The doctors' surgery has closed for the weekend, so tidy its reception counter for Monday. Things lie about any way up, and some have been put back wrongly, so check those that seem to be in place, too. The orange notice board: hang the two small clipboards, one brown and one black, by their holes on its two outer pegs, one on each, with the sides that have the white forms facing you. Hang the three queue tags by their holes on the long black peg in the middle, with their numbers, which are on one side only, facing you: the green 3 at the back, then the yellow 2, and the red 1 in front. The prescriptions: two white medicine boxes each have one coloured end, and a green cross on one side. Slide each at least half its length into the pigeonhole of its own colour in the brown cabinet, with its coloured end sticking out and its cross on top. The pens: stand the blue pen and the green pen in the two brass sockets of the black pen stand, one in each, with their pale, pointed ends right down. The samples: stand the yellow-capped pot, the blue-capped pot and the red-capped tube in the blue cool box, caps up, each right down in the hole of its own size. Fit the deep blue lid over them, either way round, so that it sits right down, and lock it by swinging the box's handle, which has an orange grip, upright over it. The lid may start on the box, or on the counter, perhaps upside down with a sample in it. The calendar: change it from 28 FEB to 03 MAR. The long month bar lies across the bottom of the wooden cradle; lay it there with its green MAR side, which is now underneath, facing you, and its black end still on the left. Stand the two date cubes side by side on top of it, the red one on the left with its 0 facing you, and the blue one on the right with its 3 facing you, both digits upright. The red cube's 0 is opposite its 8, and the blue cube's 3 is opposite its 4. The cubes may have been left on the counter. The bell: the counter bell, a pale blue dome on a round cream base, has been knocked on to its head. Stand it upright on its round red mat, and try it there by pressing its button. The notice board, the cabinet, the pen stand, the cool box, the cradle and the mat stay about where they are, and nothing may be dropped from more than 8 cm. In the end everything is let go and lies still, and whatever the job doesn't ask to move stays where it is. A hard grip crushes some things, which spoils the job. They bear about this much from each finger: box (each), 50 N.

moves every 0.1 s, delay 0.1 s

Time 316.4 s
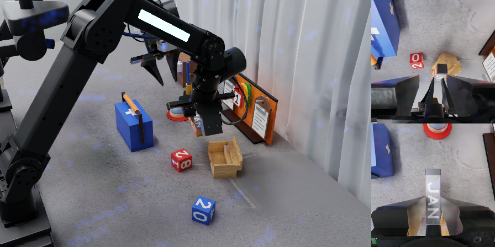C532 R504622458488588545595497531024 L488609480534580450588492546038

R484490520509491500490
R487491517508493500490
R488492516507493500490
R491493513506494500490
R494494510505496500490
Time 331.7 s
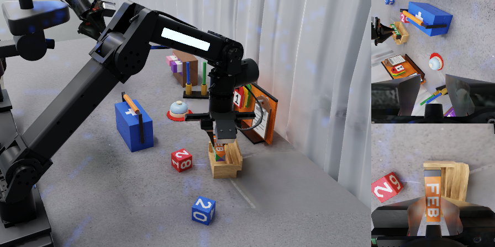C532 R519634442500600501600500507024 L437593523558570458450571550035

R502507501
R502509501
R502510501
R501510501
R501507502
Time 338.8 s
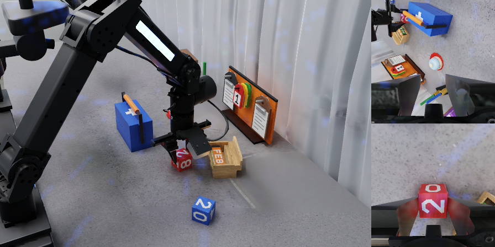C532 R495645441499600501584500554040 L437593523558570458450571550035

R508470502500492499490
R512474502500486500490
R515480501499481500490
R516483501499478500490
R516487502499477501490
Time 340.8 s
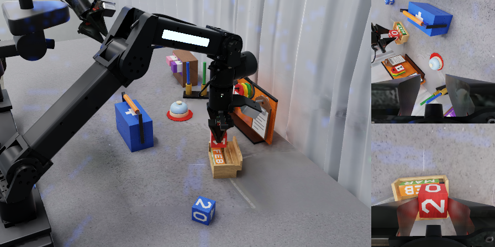C532 R519632447500600501499499600040 L437593523558570458450571550035

R505502500500494500490
R503500500
hold
hold
hold
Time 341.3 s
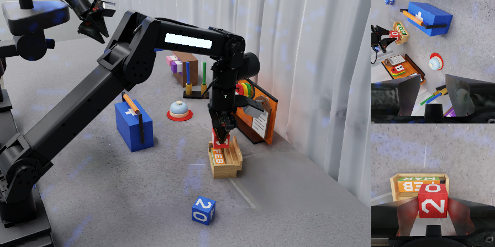C532 R520633447500600500493500600040 L437593523558570458450571550035

hold
hold
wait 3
R500503500
R500506500
R500507500
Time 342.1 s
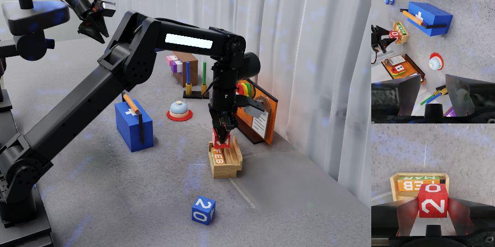C532 R520633447500600500493500600040 L437593523558570458450571550035

R500508500
R500508501
R500507501
R500507501
R500508500
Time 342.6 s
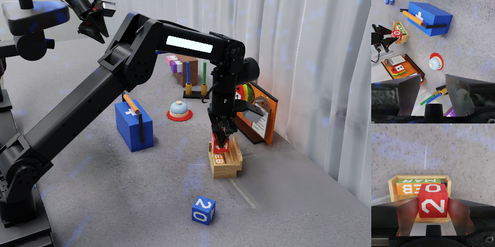C532 R520636447499600500493500600040 L437593523558570458450571550035

R500507500
R501504501
R501502501
R501502501
R501502501
R501502501
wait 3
R501501501501500500518
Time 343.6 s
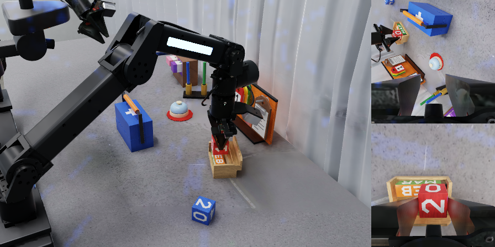C532 R520637447499600500493500600040 L437593523558570458450571550035

R501501501501500500518
R499500500500500500513
R497498499
R498497499
R499497499
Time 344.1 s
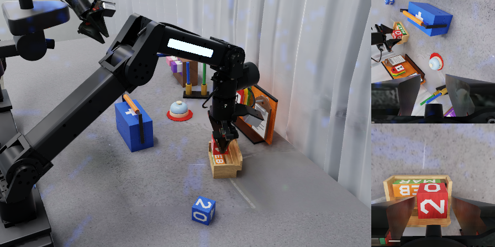C532 R521639447500600501493499600056 L437593523558570458450571550035

R499497500
R500496500
R500495500
R500489501
R501484501
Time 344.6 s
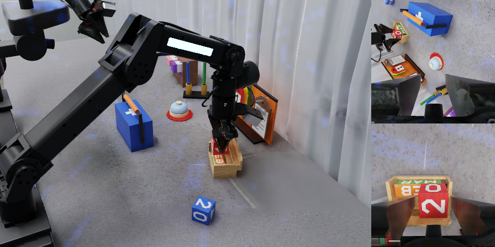C532 R520638447500600501493499600056 L437593523558570458450571550035

R500478498501499500500
R498475496503498501500
R496482489507495502500
R495491482511493503500
R496499477515491500507
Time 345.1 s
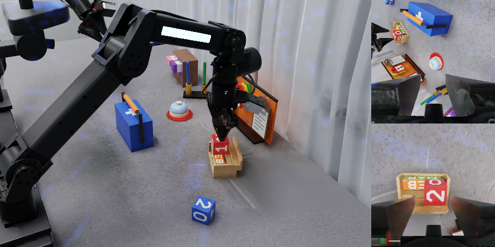C532 R519628444498600506490494599056 L437593523558570458450571550035

R497500477518489497507
R498499478518487492500
R498499479517486489500
R498499480515487485500
R499498481514488482500
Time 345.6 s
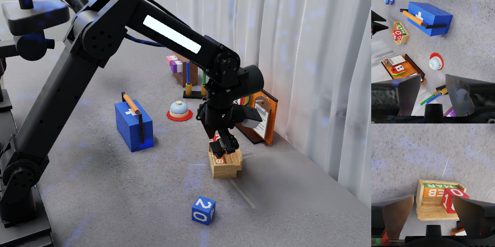C532 R515629430501596528474474593063 L437593523558570458450571550035

R500497482513489480500
R501497481512489479500
R501497482512489479500
R501496482512489479500
R500495482512489479500
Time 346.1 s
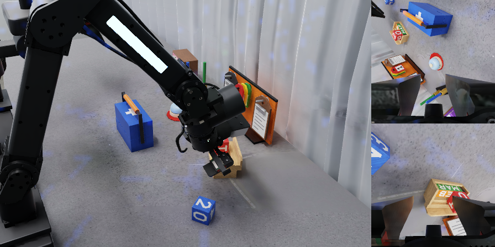C532 R512629418521587545453468582063 L437593523558570458450571550035

R499494481512488479500
R499494481511488479500
R498494481511488479500
R497493481511488478500
R496492481511488478500
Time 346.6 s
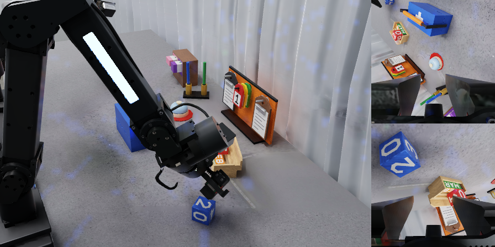C532 R509629407535570562434472570063 L437593523558570458450571550035

R496492481511488478500
R495494481511488479500
R493494481511487479500
R491494481511487479500
R491499481511488479500
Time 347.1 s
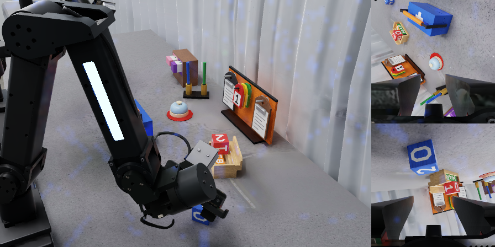C532 R507628395543548577418484556063 L437593523558570458450571550035

R491505481511489479500
R494513487508492484500
R496516494505494489500
R497515498503496492500
R498512498503497493500
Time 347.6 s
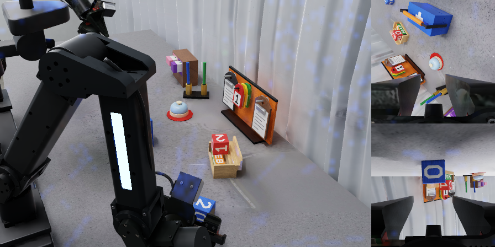C532 R505635388542531585411496545063 L437593523558570458450571550035

R497509499503498495500
R497506500503499497500
R497505501503499497500
R498504502503499498500
R498504502503499499500
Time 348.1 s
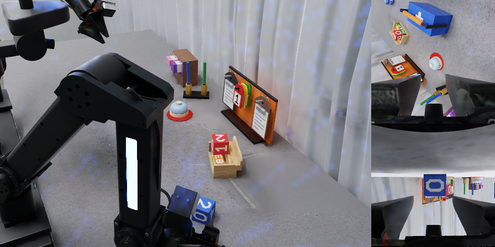C532 R505641387542528586410500544063 L437593523558570458450571550035

R497504502
R497504502
R497501502
R498498502
R497497502
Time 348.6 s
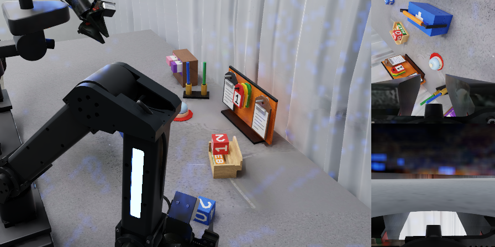C532 R505643387542528586410500544063 L437593523558570458450571550035

R497497502
R497497502
R497497502
R498498502
R498499501
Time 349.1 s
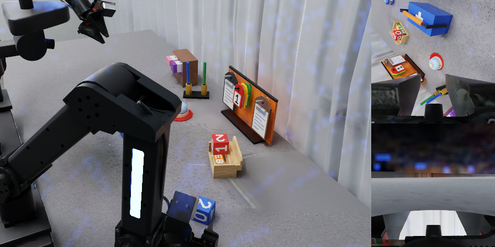C532 R505643387542526587410500544063 L437593523558570458450571550035

hold
hold
hold
R501501504
R503502507
R508504514
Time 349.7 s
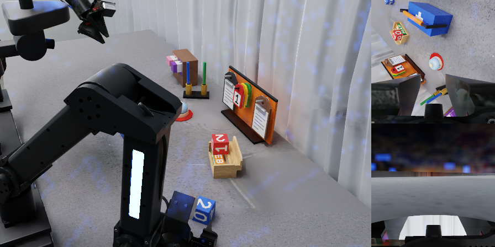C532 R504643388542525587410499543063 L437593523558570458450571550035

R511506519
R511506516
R510504511
R508502506
R506502504
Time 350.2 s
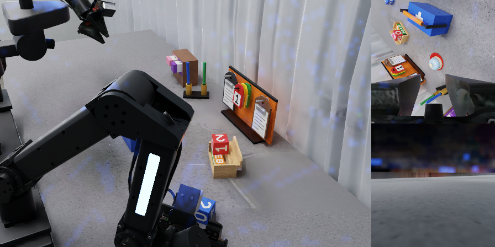C532 R507645395541524588409499542063 L437593523558570458450571550035

R504501501498501499467
R503502499498501499467
R503501499498501499479
R503501499498501499491
R502501499498501500491
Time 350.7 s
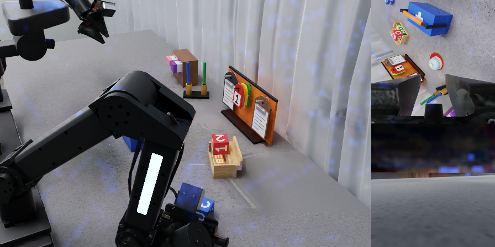C532 R508645396541525588409499543040 L437593523558570458450571550035

R502501499498501500490
R502497500
R501493499
R501484500
R500476502
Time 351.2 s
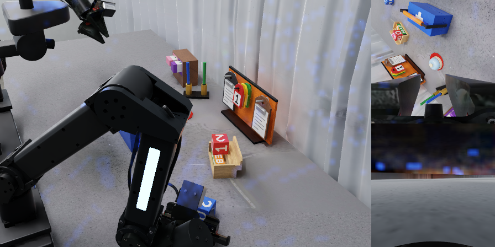C532 R509643396542527587410500544040 L437593523558570458450571550035

R502477506496499502490
R504482511492498504490
R504490516487497506490
R504495517484496508490
R503497519482496509490
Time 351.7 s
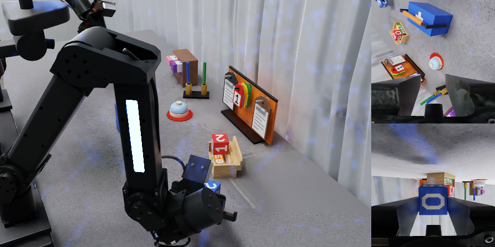C532 R511635400539539583409502542040 L437593523558570458450571550035

R502496519481496509490
R502496519481496509490
R503495518481496509490
R503494518480496510490
R503493519480496509490
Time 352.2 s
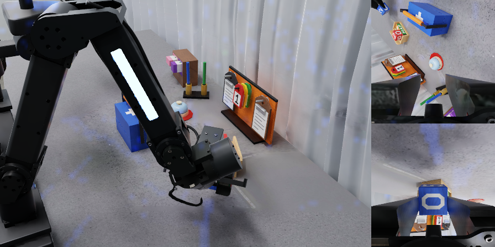C532 R514633409527568568406502535040 L437593523558570458450571550035

R503493518480496509490
R503493518481497509490
R503493518481497510490
R502494517480497510490
R501495516480496509490
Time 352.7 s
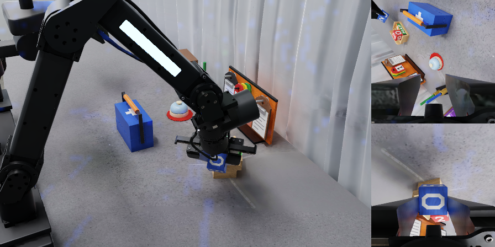C532 R517629419514589544404501527040 L437593523558570458450571550035

R501497516480496508490
R500500515480494507490
R500502514480493505490
R501505512480491504490
R501506512481490503490
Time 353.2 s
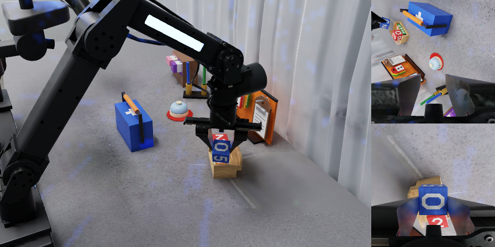C532 R520628427504599514401501517040 L437593523558570458450571550035

R501506510482490502490
R501505509484491502490
R501504507487492502490
R499504504490494502490
R499503503491495502490
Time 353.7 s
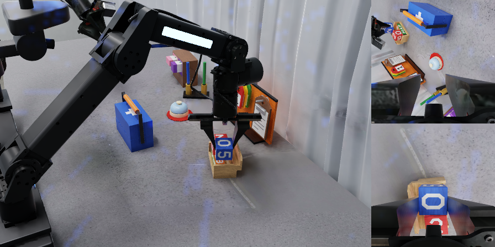C532 R522631433502599489400503503040 L437593523558570458450571550035

R500503505491495502490
R499503505491495502490
R497503503492495502490
R497503502494496502490
R497502500496498502490
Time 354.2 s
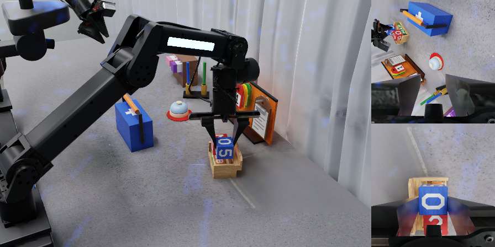C532 R522632436503597477400502495040 L437593523558570458450571550035

R497501499
R498500499
hold
R498501499
R498501499
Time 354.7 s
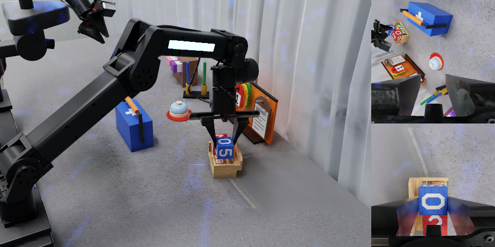C532 R522632436503597475400501493040 L437593523558570458450571550035

R498501499
hold
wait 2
R499501500
R499502501
R500504501
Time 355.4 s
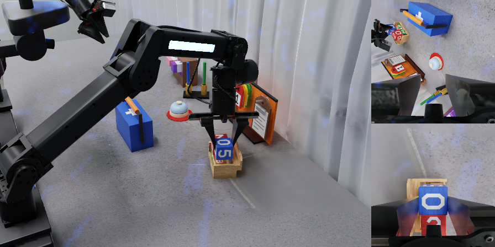C532 R522633435502597474400500493040 L437593523558570458450571550035

R500505501
R501507502
R501508502
R501507502
R501507502
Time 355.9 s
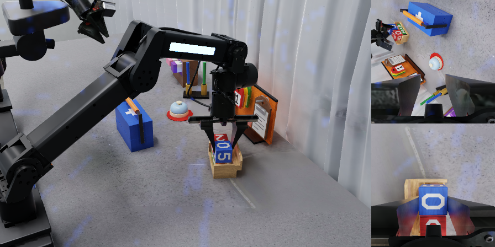C532 R521635435501596474400500493040 L437593523558570458450571550035

R501507502
R501507502
R501504502
R501502502
R501502502
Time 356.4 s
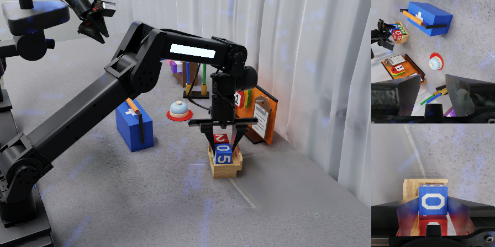C532 R522637435502597474400500493040 L437593523558570458450571550035

R501502501
R500502502
R501502502
R501502502
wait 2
R500501501500500500514
R500501501500500500507
hold
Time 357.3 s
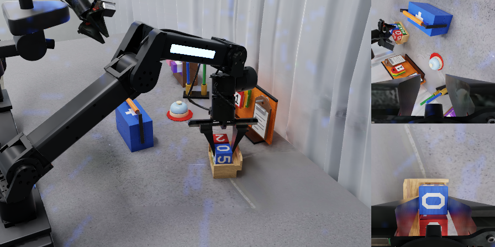C532 R522638435502596474400500493045 L437593523558570458450571550035

R499497499
R499497499
R500497500
R500497500
R500496500
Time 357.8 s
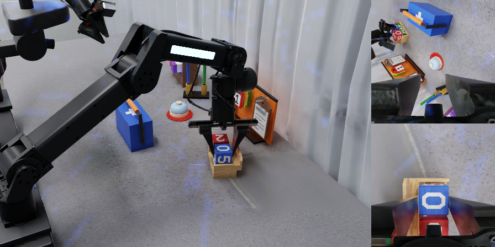C532 R522638436502596474400500493047 L437593523558570458450571550035

R499497500
R499490502
R500483504
R497472504
R492467502
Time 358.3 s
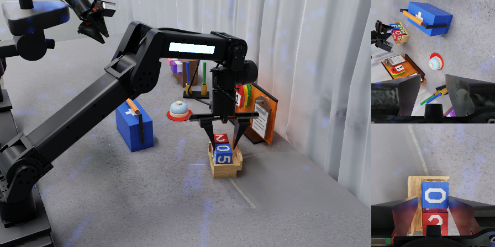C532 R522633437503597475400501493047 L437593523558570458450571550035

R485461495
R481454490
R485462490
R489475493
R493491496
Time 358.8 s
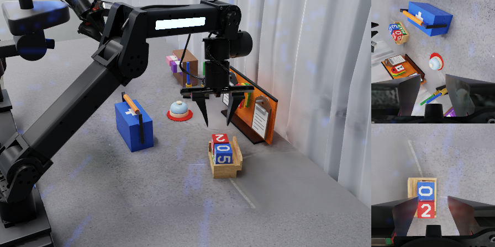C532 R517614435503597475400501493047 L437593523558570458450571550035

R496498498
hold
hold
hold
hold
